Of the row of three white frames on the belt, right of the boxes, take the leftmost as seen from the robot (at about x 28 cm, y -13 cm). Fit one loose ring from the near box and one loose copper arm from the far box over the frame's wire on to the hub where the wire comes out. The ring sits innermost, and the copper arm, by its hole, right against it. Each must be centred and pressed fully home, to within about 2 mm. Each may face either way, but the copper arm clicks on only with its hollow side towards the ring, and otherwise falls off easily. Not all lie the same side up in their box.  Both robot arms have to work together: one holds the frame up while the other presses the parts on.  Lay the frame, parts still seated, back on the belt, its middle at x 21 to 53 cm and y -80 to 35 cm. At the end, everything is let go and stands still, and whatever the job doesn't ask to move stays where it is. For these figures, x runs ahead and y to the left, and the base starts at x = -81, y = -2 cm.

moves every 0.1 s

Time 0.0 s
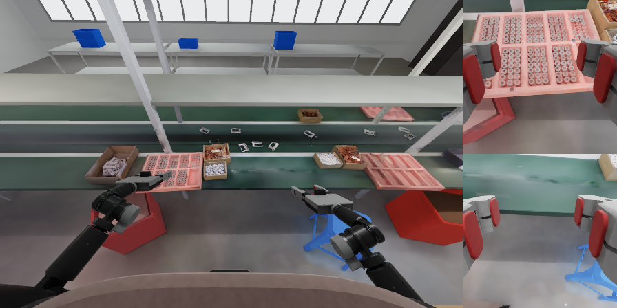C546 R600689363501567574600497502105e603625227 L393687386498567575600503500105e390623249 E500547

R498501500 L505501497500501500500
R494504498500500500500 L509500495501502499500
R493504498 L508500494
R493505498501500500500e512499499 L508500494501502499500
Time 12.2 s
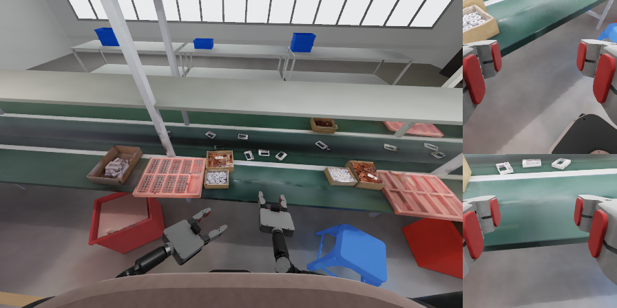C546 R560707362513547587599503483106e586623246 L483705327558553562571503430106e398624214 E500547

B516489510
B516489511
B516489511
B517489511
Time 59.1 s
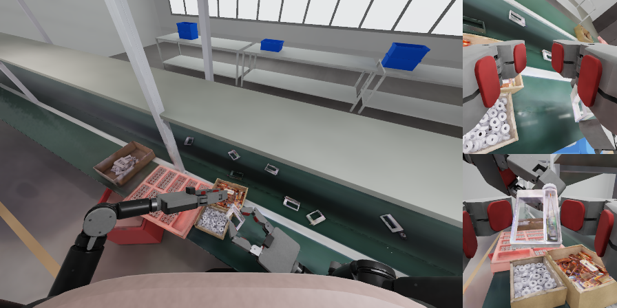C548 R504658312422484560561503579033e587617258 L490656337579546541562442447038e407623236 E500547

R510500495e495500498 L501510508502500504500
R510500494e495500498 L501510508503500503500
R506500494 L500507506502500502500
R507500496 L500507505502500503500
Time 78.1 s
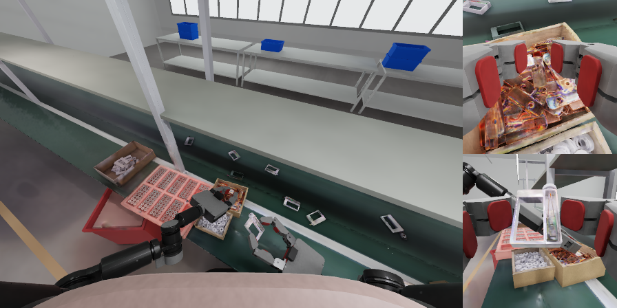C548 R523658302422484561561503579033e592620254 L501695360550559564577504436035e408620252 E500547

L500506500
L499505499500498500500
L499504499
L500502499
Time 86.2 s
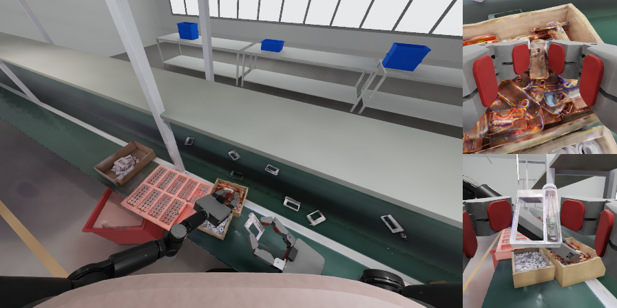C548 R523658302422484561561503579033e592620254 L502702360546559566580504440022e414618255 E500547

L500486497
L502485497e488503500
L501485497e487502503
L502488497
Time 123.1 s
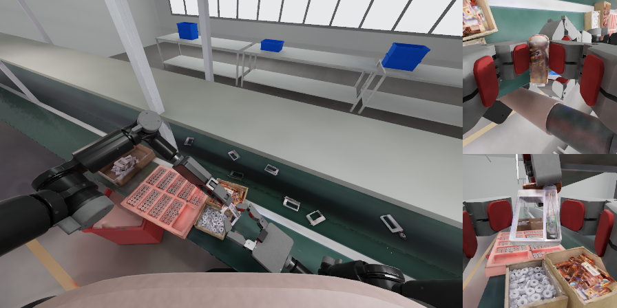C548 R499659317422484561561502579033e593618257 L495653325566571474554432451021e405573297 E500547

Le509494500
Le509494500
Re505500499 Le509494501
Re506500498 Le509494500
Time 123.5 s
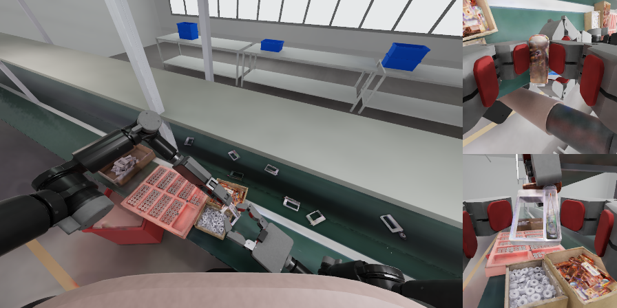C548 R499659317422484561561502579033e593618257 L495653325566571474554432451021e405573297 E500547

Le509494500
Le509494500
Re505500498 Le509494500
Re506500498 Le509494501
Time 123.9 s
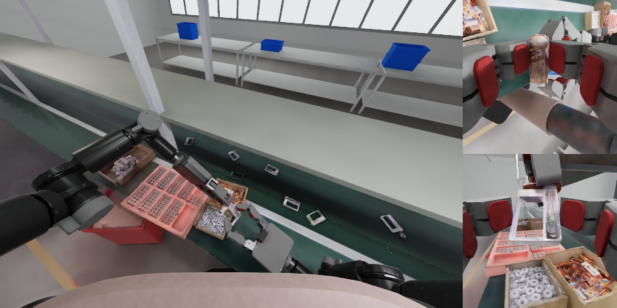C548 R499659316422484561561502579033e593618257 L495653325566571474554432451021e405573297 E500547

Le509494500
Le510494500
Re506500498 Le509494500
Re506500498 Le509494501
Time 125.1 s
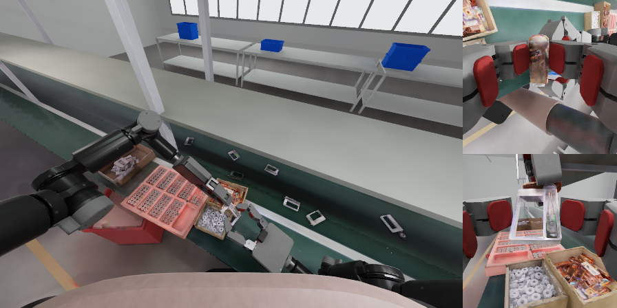C548 R499659317422484561561502579033e593618257 L495653325566571474554432451021e405573297 E500547

Le509494500
Le509494500
Re505500498 Le509494500
Re506500498 Le509494500
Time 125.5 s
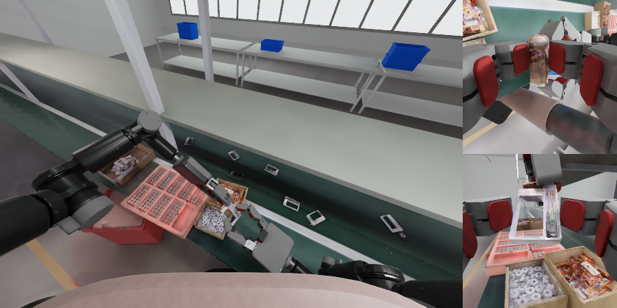C548 R499659316422484561561502579033e593619257 L495653325566571474554432451021e405573297 E500547

Le509494500
Le509494500
Re505500499 Le509494501
Re506500498 Le509494500
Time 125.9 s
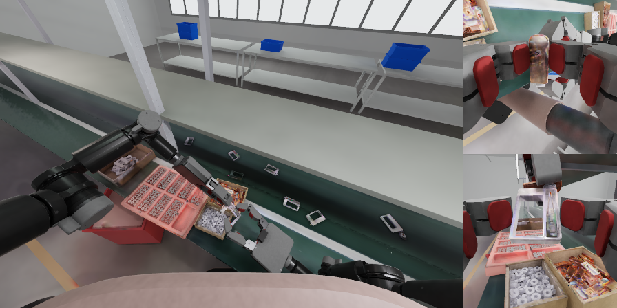C548 R499659316422484561561502579033e593618257 L495653325566571474554432451021e405573297 E500547

Le510494500
Le509494500
Re505500499 Le509494501
Re506500498 Le509494501
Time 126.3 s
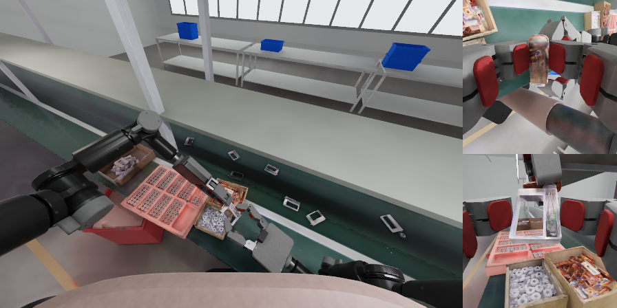C548 R499659316422484561561503579033e593619257 L495653325566571474554432451021e405573297 E500547

Le510494500
Le510494500
Re505500498 Le509494501
Re506500498 Le509494501
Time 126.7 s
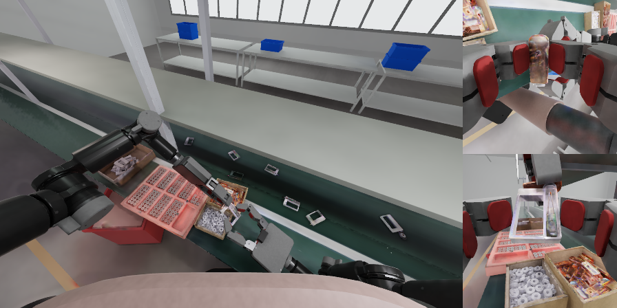C548 R499659316422484561561502579033e593619257 L495653325566571474554432451021e405573297 E500547

Le510494500
Le510494500
Re505500499 Le509494501
Re506500498 Le509494501
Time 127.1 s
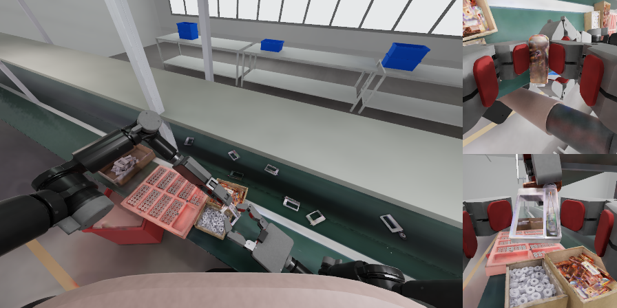C548 R499659316422484561561503579033e593619257 L495653325566571474554432451021e405573296 E500547

Le510494500
Le510494500
Re505500499 Le509494501
Re506500498 Le509494501
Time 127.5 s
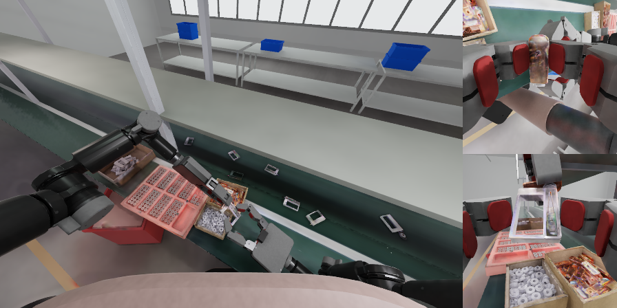C548 R499659316422484561561503579033e593619257 L495653325566571474554432451021e405573296 E500547

Le509494500
Le510494500
Re505500499 Le509494501
Re506500498 Le509494501
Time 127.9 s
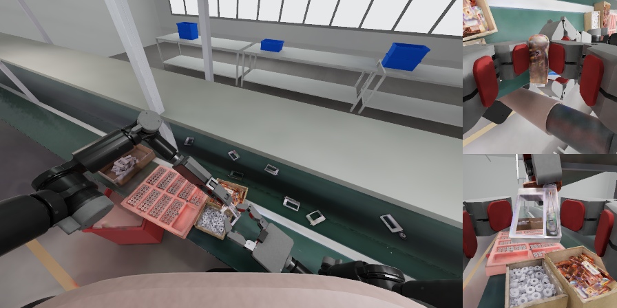C548 R499659316422484561561503579033e593619257 L495653325566571474554432451021e405573296 E500547

Le509494500
Le509494500
Re505500499 Le509494500
Re506500498 Le509494501
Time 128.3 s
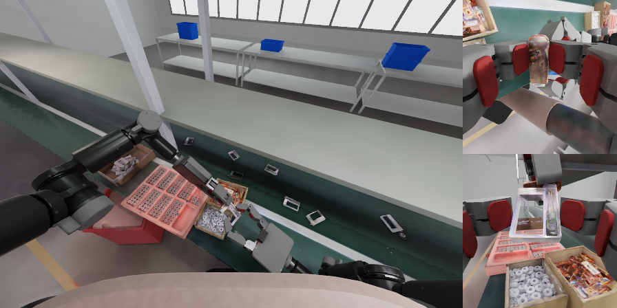C548 R499659316422484561561503579033e593619257 L495653325566571474554432451021e405573296 E500547

Le509494500
Le510494500
Re505500499 Le509494501
Re506500498 Le509494501
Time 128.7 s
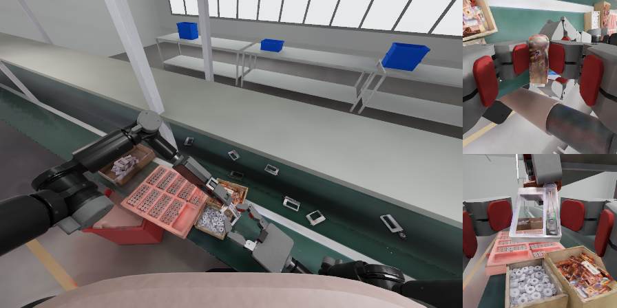C548 R499659316422484561561503579033e593619257 L495653325566571474554432451021e405573296 E500547

Le510494500
Le509494500
Re505500499 Le509494501
Re506500498 Le509494500
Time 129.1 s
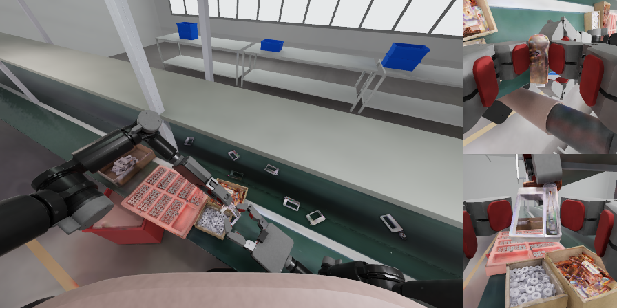C548 R499659316422484561561503579033e593619257 L495653325566571474554432451021e405573296 E500547

Le510494500
Le510494500
Re505500499 Le509494501
Re506500498 Le509494501
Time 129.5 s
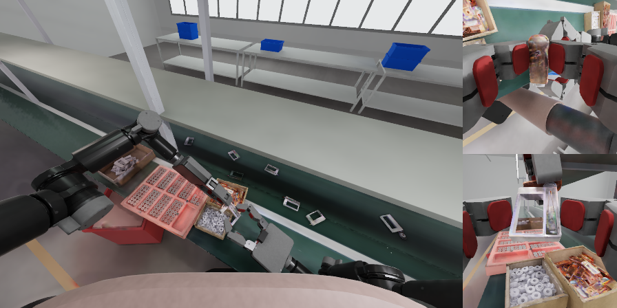C548 R499659316422484561561503579032e594619257 L495653325566571474554432451021e405573296 E500547

Le510494500
Le510494500
Re505500499 Le509494501
Re506500498 Le509494501
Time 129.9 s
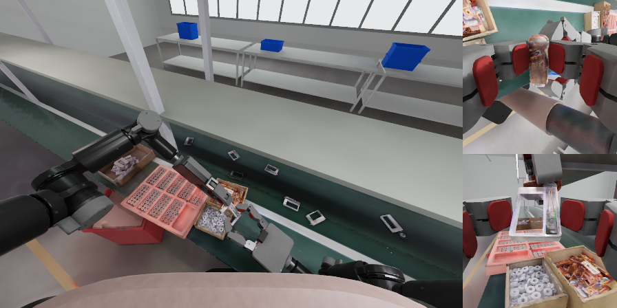C548 R499659316422484561561503579032e594619257 L495653325566571474554432451021e405573296 E500547

Le510494500
Le510494500
Re503500499 Le509494500
Re505500499 Le510494500
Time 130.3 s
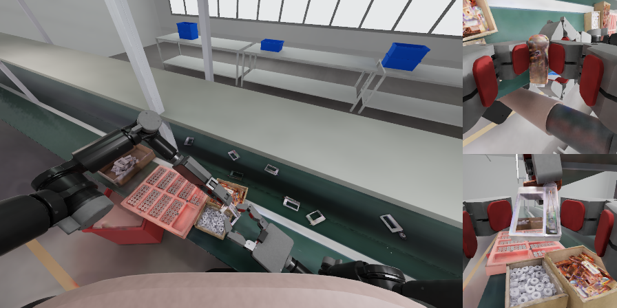C548 R499659316422484561561503579032e594619257 L495653325566571475554432451021e404573297 E500547

Le510494500
Le510494500
Le508491502
Le507491502
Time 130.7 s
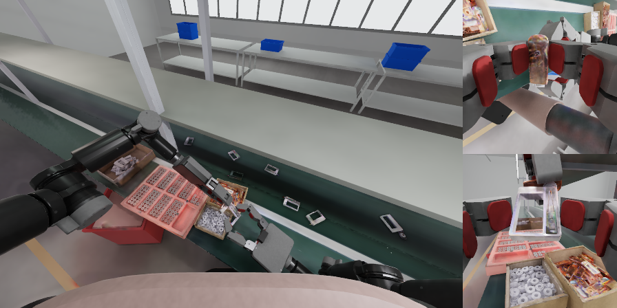C548 R499659316422484561561503579032e592618257 L495653325566571474554432451021e404573297 E500547

Le509494501
Le510495500
Le510495500
Le510495500
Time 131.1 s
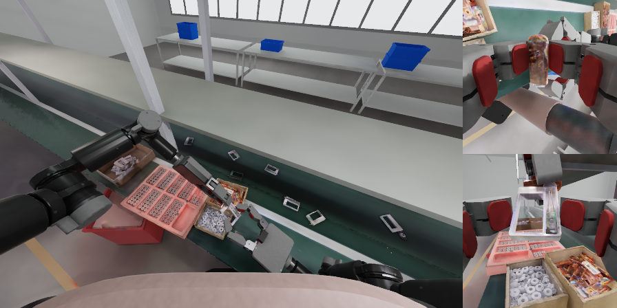C548 R499659316422484561561503579032e592618257 L495653325566571474554432451022e404572297 E500547

Le510495500
L500500501499500500523e508491501
L499500501499500501523e508492501
L500499500500500500505
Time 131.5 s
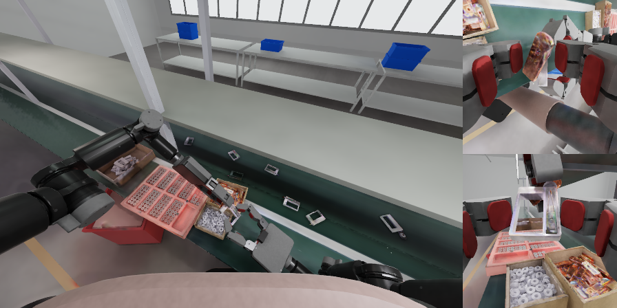C548 R499659316422484561561503579032e592618257 L496653325566571474554432451044e406571297 E500547

L501499500
L498500500
hold
L499498501501499500500e490509498
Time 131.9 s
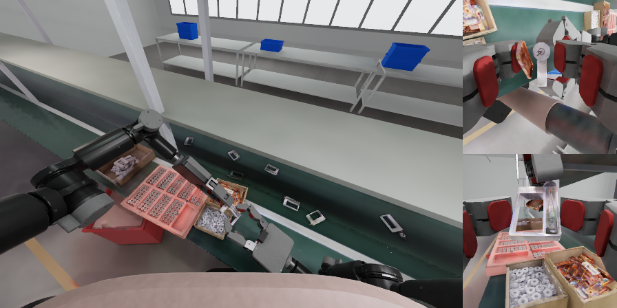C548 R499659316422484561561503579033e592618257 L495653325566570474554431451044e405572297 E500547

L499498501e487511498
L495497502501499499500
L493493505502498498500
L491492507503497499500
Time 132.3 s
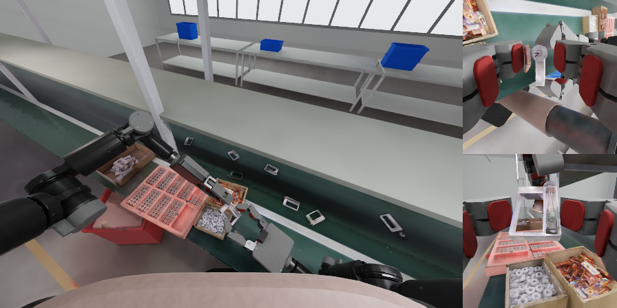C548 R499659316422484561561503579032e592618257 L494650326568570478554432451044e398576296 E500547

L491491507502497499500
L492492506502497498500
L494493505502497498500
L496498502
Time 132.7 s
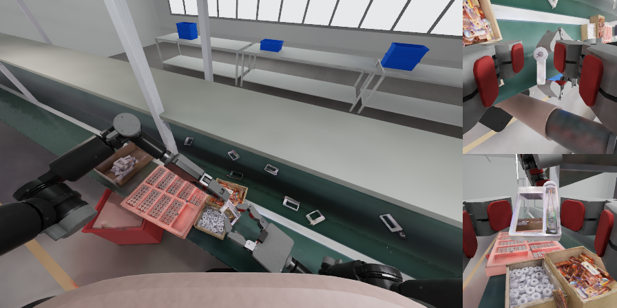C548 R499659316422484561561503579032e592618257 L491648328570569482555432451044e391580294 E500547

L498500501
hold
hold
hold
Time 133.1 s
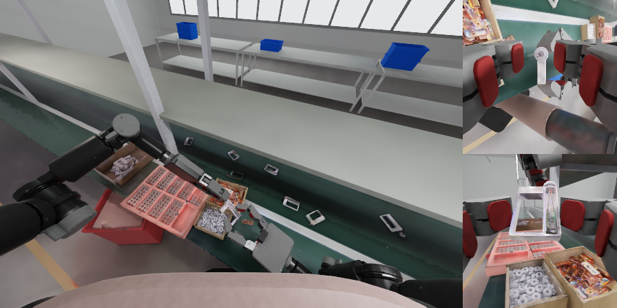C548 R499659316422484561561503579033e592618257 L491648328570569482555432451044e391580294 E500547

hold
L495501502502501501500
L491503503504503502500
L489504503505504503500
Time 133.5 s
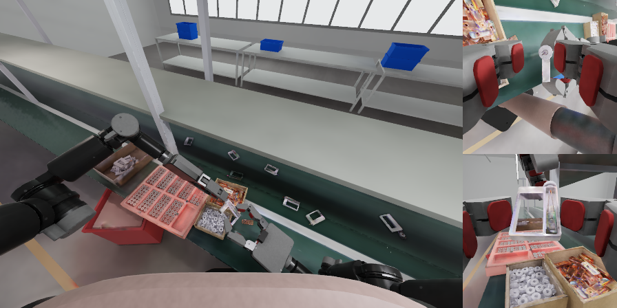C548 R499659316422484561561503579033e592618257 L489649329569571483554435447044e390580294 E500547

L488503503505504503500
R501500500 L488504504505504502500
L487504504506504502500
L493502502503502502500
